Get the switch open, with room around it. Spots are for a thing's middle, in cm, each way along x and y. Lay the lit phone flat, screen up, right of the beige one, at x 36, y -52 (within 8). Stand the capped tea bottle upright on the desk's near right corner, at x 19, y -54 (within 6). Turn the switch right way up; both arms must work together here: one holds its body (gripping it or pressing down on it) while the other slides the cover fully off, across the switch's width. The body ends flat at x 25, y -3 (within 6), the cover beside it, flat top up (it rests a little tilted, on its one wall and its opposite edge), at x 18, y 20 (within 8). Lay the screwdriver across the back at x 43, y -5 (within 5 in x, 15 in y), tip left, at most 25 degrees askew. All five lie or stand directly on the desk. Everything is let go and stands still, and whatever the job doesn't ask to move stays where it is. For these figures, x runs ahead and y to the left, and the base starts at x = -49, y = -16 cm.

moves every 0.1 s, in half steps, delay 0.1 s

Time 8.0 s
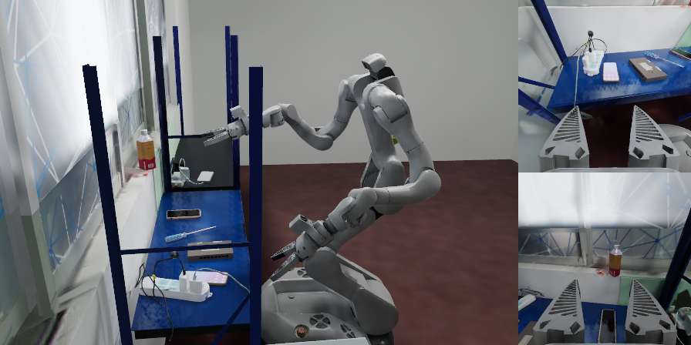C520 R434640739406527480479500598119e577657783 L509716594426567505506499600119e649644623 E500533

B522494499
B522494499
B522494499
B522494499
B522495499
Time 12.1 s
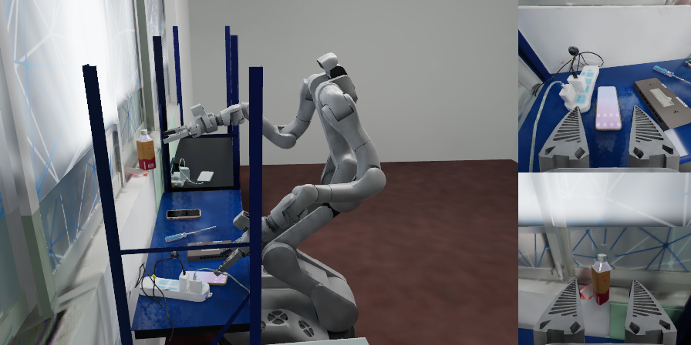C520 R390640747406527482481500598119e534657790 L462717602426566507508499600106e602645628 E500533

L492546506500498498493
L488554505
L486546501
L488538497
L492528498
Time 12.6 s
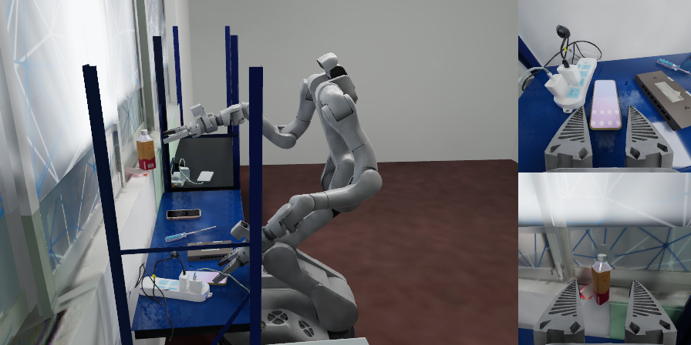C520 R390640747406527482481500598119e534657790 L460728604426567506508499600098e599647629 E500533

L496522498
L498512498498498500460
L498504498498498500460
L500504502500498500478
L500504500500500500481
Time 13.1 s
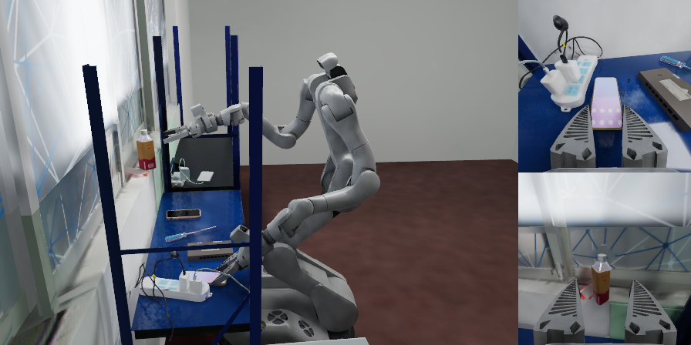C520 R390640747406527482481500598119e534657790 L460731604426567505507500600075e598648630 E500533

L500504500500500500481
L500504500500500500481
L500482500
L502460500
L500436502
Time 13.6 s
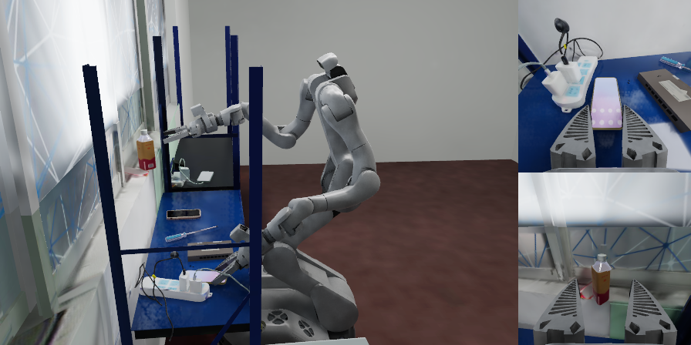C520 R390640747406527482481500598119e534657790 L460727603426567505507500600075e599647630 E500533

L500424504
L500452504
L500488502
hold
hold
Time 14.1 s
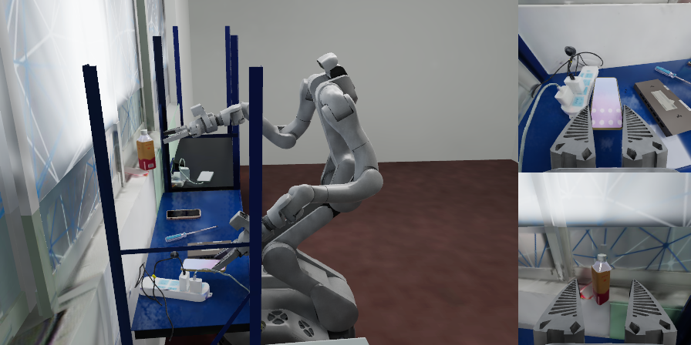C520 R390640747406527482481500598119e534657790 L460717603426567505507500600075e601646629 E500533

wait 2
L497500522
L492500542500502498490
L489502560500504498490
L487500563498506500490
L487500551
L490500550500502500490
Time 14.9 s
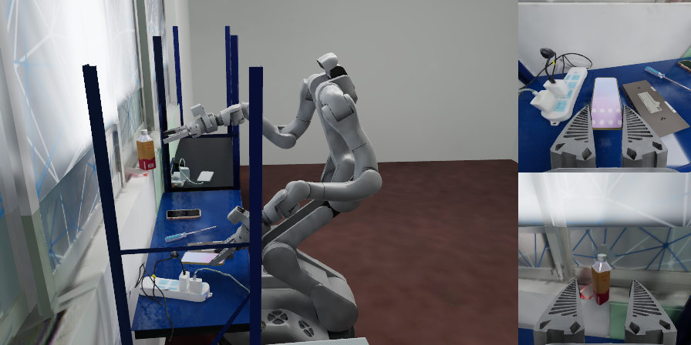C520 R390640747406527482481500598119e534657790 L457717618426567509511499599075e600648631 E500533

L489502560500504500490
L489500552
L488498549498504500490
L485500559
L486496549500504502490
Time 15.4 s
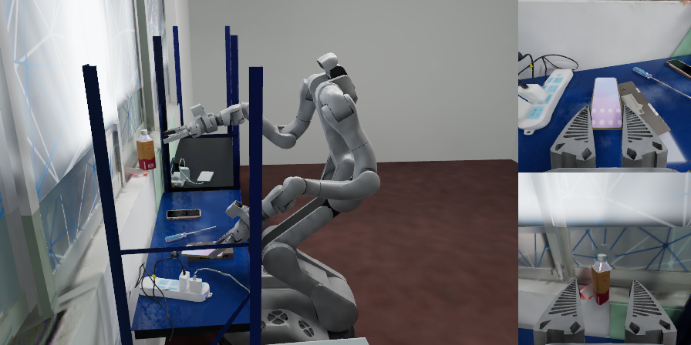C520 R390640747406527482481500598119e534657790 L455718631427568511514499599075e599650634 E500533

L486496549
L485498561498504502490
L485496553
L486496547498504500490
L483498559498504500490
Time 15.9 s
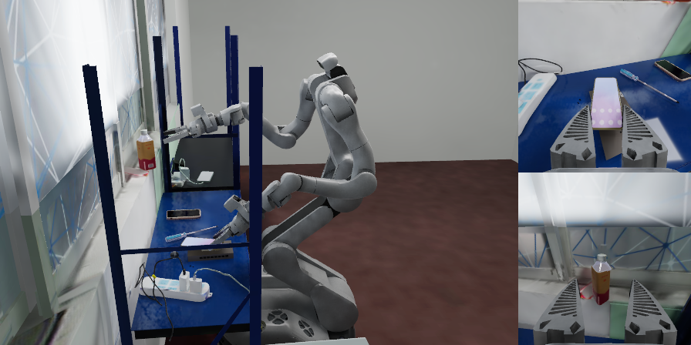C520 R390640747406527482481500598119e534657790 L452719646427567514518499598075e597653637 E500533

L486496549500504502490
L486494547500504502490
L483496559
L483496551500502500490
L484496549500504500490
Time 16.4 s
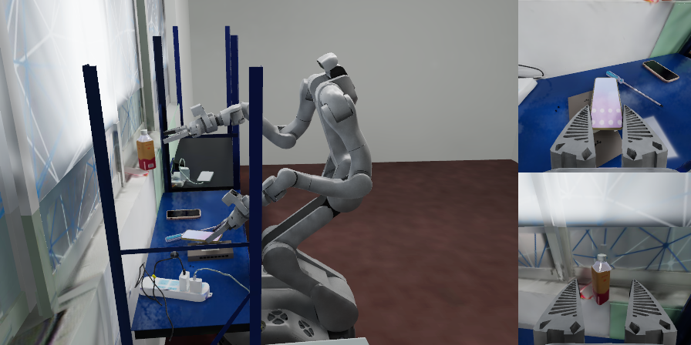C520 R390640748406527482481500598119e534657790 L449719663428567518523498597075e592656641 E500533

L481496557498504502490
L484496549
L484496547498504502490
L483498559
L486498549500504500490
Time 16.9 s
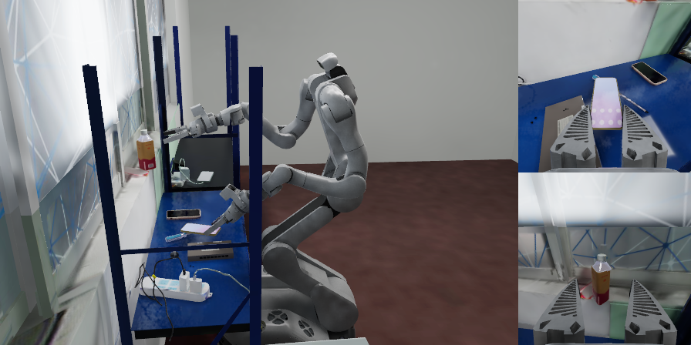C520 R390640748406527482481500598119e534657790 L446719679429567521527499596075e587658645 E500533

L484498549
L483498559500504500490
L485498551
L482498547498502502490
L481498559498504502490
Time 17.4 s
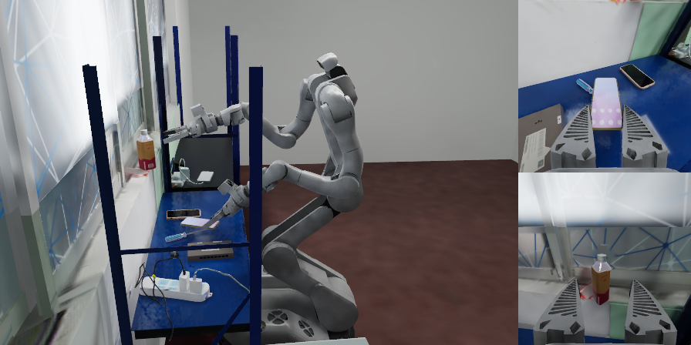C520 R390640748406527482481500598119e534657790 L443719693430567524531499595075e581661649 E500533

L484496549
L484498547498504500490
L483498559498504500490
L484496549500504502490
L482496549
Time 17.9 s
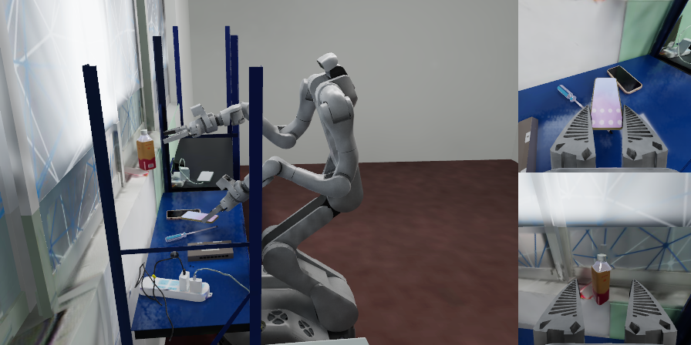C520 R390640748406527482481500598119e534657790 L441720708431567527535499594075e574663655 E500533

L479496561500504502490
L481494555
L480494549498504502490
L481496561
L481494553500502502490
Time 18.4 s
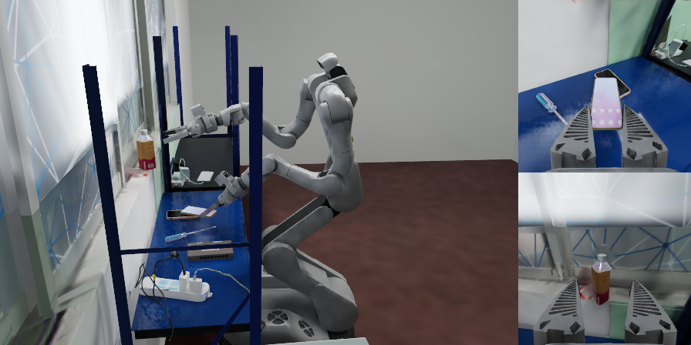C520 R390640748406527482481500598119e534657790 L438720723432567529539499592075e568663661 E500533

L481494553500504502490
L479494561500504502490
L481494553500504502490
L479492553
L479494561500504502490
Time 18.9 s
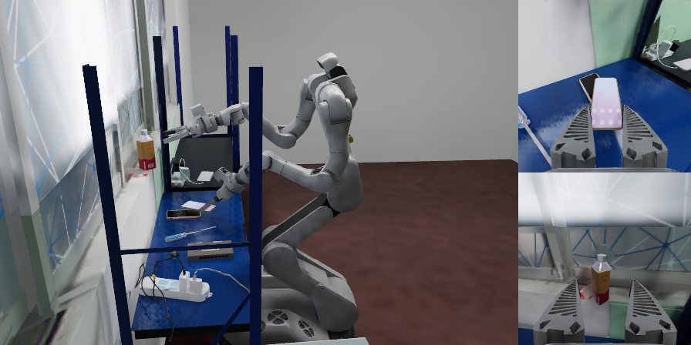C520 R390640748406527482481500598119e534657790 L435721737433568532542499591075e561663668 E500533

L481492557
L479492555500504502490
L479492565498506502490
L481492555
L479492553500502502490
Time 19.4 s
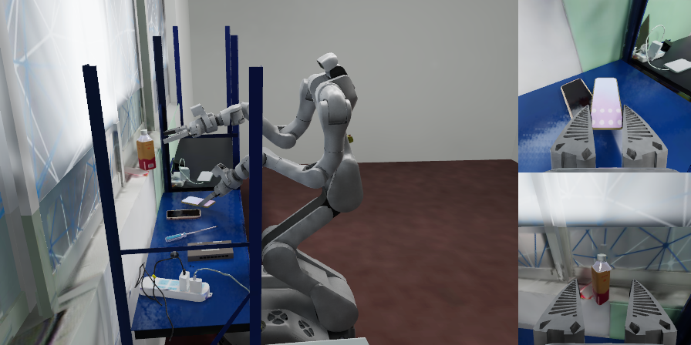C520 R390640748406527482481500598119e534657790 L433721753435568535546499589075e553661675 E500533

L479494563500504502490e457486522
L481492557e457488512
L479500551500504504490
L479512559
L485508551500504502490
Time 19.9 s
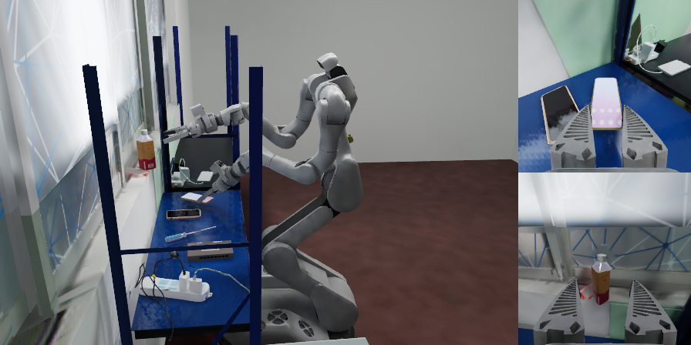C520 R390640748406527482481500598119e534657790 L429724767436568537549499587075e546659680 E500533

L490514534
L491528520e474492495
L495530512e475494489
L488522495
L490508496500498502520
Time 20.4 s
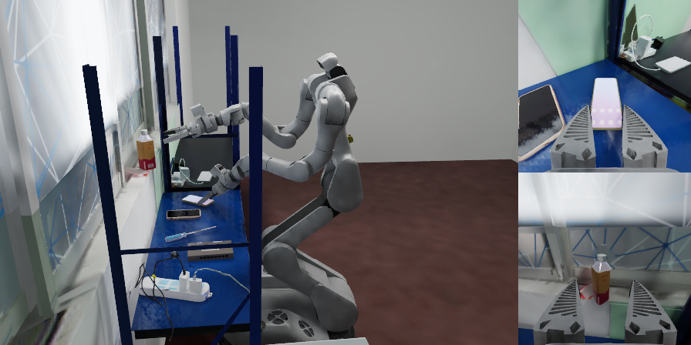C520 R390640748406527482481500598119e534657790 L429730772436567538550499586075e541657681 E500533

L496500500500500500520
L496498500500500500516
hold
hold
hold
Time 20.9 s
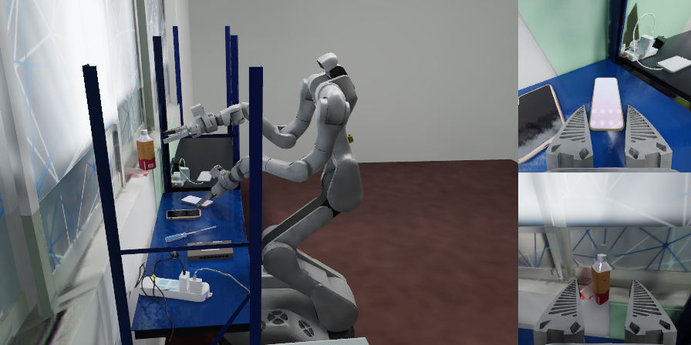C520 R390640748406527482481500598119e534657790 L428730772436567538550499586093e540656681 E500533

hold
L500478500
L500456500
L500434500
L502424500e490498494
L500452500e488498491
L494486494
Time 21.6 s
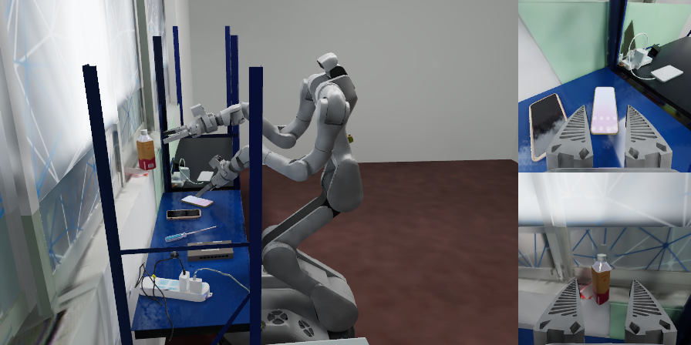C520 R390640748406527482481500598119e534657790 L428716773436567538550498586093e539656681 E500533

L498500496
hold
hold
L493498486500496500500e502502498
L472494451500484500500e502502496
L453490400500468496500e504504490
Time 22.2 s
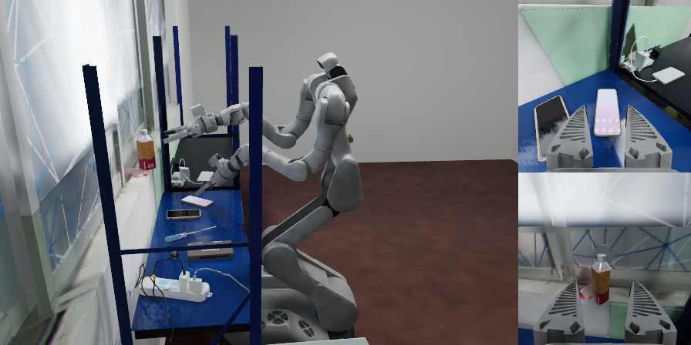C520 R390640748406527482481500598119e534657790 L426716770435567536548499588093e539656680 E500533

L443488355502456494500e507506486
L445488323502450492500e511508485
L460494300500446490500e513508485
L480496291498444490500e515508485
L500500294499446488500e515508485
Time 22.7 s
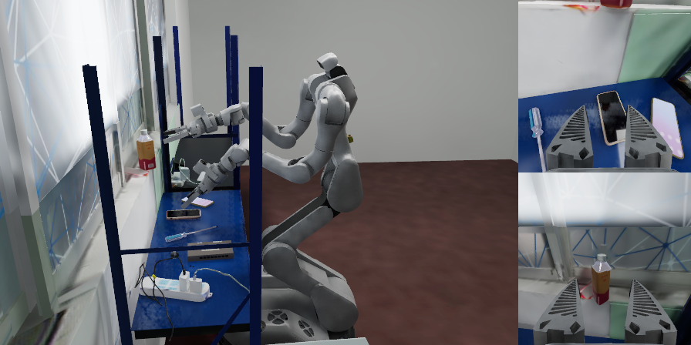C520 R390640748406527482481500598119e534657790 L412713719430572503500496600093e541658676 E500533

L519504311499452488500e515508487
L530504339497460488500e515506489
L530504379496470490500e510504493
L520500429498482496500e508504496
L509500474500494498500e506502498
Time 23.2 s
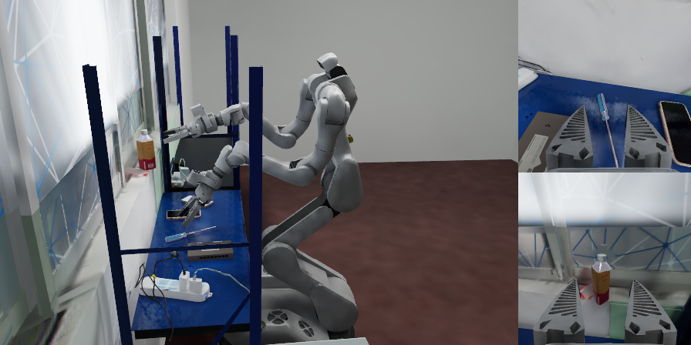C520 R390640748406527482481500598119e534657790 L417714683439577480469500595093e543659673 E500533

L506504496
hold
hold
hold
L490512498502498496460
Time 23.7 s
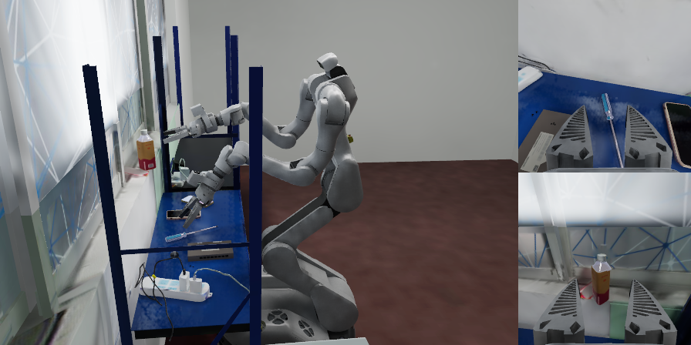C520 R390640748406527482481500598119e534657790 L418714681440578480468500595093e542659673 E500533

L480522497504496490460
L470532499505494488478
L466538500505494488500
L472538499504496492500
L478534501
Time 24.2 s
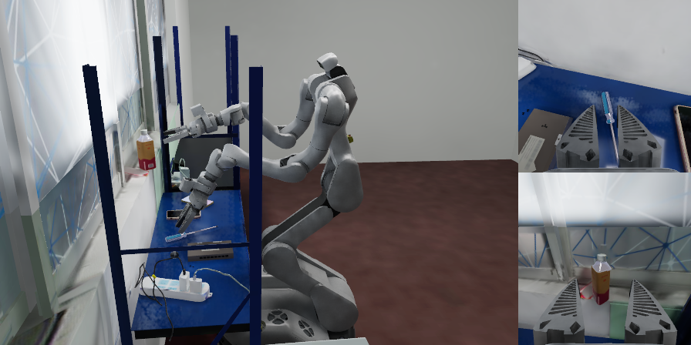C520 R390640748406527482481500598119e534657790 L414722680449583480464500593050e535656673 E500533

L486534497
L490534494
L494526494
L496520494
L496510496498500500460
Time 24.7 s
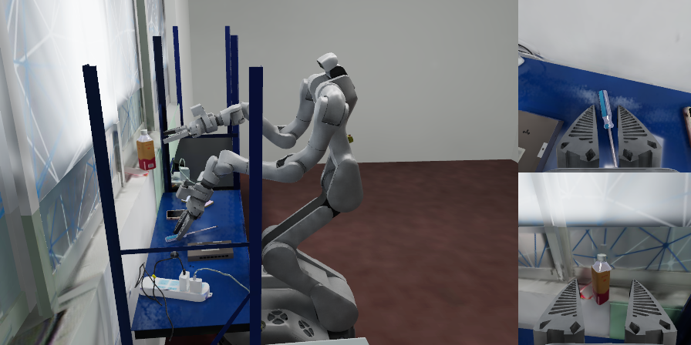C520 R390640748406527482481500598119e534657790 L411730680449584481463499593050e532655671 E500533

L496504496498500500460
L500500498498500500471
L504500498500500500480
L504500498500500500480
L502502498500500500480
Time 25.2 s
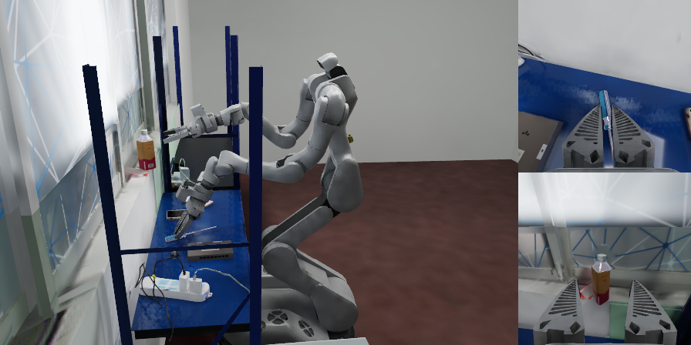C520 R390640748406527482481500598119e534657790 L411730680449584481463499593021e532655670 E500533

L502486500500508500490
L502470500500516500490
L500454498498524500490
L500444498498528500490
L496462496500516500490
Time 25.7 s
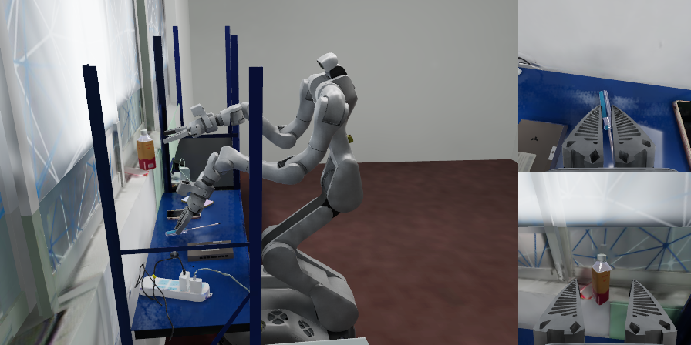C520 R390640748406527482481500598119e534657790 L412722681447584489478499598021e532655667 E500533

L496486494
hold
hold
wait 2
L496500498498512502490
L494500496494522504490
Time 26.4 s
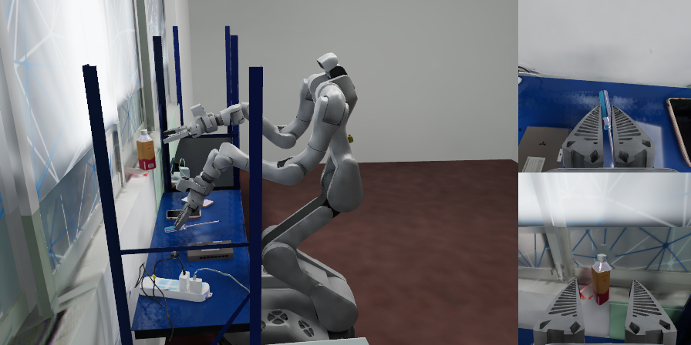C520 R390640748406527482481500598119e534657790 L411720681446584492483499599021e532654662 E500533

L497502486492528504490
L497504482490534504490
L495504476488536503490
L491502472490534504490
L489498471490534505490e483446395
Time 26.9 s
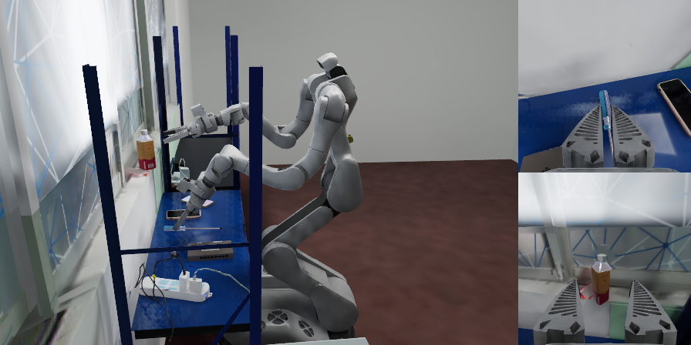C520 R390640748406527482481500598119e534657790 L410721681443582504514505599021e530649644 E500533

L487496471488534507490e481436397
L484494459488532507490
L484492467490532505490
L482492469490534507490
L481490471490534507490
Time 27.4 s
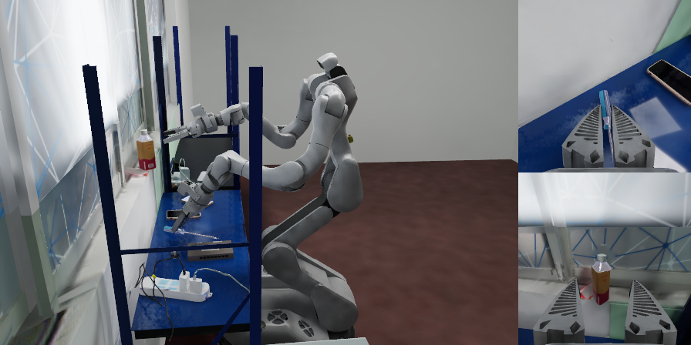C520 R390640748406527482481500598119e534657790 L410722679443580518545513588021e526635624 E500533

L482490469488534507490
L479490473490534507490
L479490475492534508490
L481490477490534507490
L483492479490534507490
